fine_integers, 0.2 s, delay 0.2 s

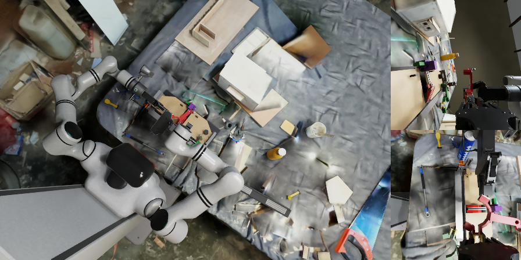R 300 -47 193, 19 12 -98, 98 1 19, 21. L 316 62 210, 1 -99 -13, -19 -13 97, 21. Camera 179 -200 1321, 14 11 -98, 63 -78 0
30000,-4696,19280,21484,21997,3353,2094,31616,6156,20994,16995,-1560,1492,2145

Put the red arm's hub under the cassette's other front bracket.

30036,-4439,19343,21446,22182,3475,0,31378,4764,20704,16983,-1589,1402,1807
